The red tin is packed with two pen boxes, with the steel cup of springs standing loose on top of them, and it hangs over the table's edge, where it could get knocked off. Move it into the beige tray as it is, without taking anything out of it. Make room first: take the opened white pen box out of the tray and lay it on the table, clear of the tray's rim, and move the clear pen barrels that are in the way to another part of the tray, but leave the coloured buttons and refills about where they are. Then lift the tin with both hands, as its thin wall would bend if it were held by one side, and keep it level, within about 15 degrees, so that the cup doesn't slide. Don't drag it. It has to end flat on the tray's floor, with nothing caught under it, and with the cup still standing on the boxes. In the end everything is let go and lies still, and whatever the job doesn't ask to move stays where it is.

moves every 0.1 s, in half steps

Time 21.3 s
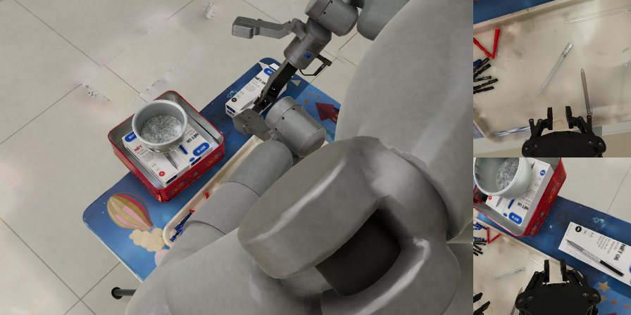C560 R511732409451585482524534591019e607656377 L526738355501600500576499565023e487652288

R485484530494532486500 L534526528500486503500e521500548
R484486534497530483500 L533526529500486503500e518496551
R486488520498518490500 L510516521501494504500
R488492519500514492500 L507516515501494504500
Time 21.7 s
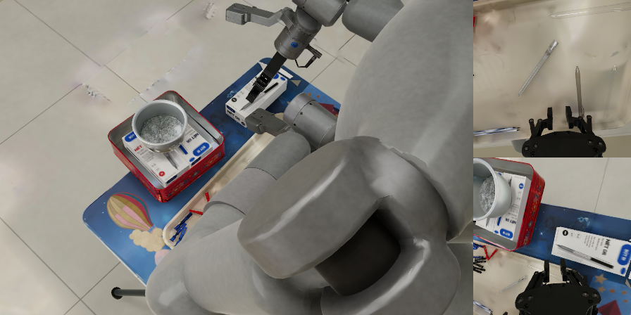C560 R509730414457590488543532584019e600657374 L533742359501600499570500571023e492653295

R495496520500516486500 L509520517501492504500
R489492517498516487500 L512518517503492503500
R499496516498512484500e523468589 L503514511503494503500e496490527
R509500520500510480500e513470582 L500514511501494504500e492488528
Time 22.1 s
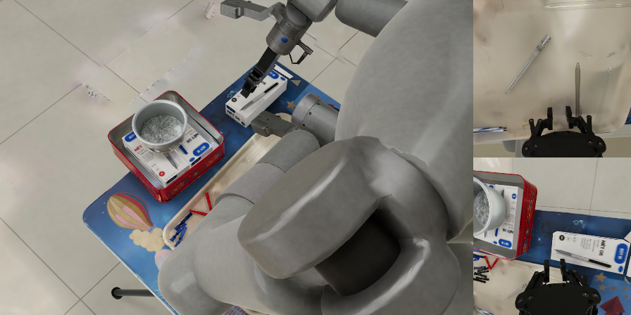C560 R506729416460591490551531580019e599656380 L537744361503600499566499575023e495654298

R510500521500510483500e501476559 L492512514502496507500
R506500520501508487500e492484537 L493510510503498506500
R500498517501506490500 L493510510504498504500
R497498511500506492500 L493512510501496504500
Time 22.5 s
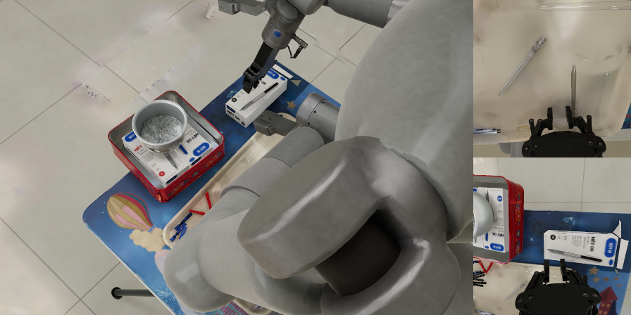C560 R508729420469595492560526576019e598652388 L539746363502600499564500577023e497653301

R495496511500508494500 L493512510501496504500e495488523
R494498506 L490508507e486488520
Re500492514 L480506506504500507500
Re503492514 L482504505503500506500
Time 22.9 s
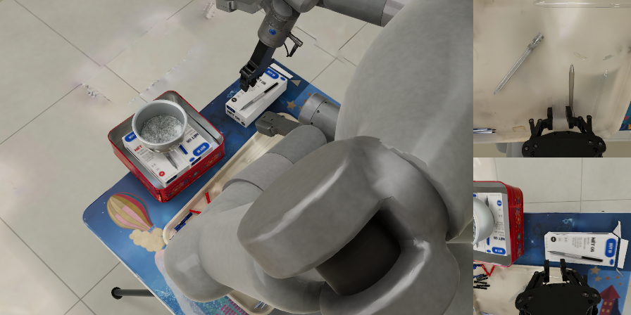C560 R507728420470595493562525574019e596652390 L540747363502600499562500578023e497652303

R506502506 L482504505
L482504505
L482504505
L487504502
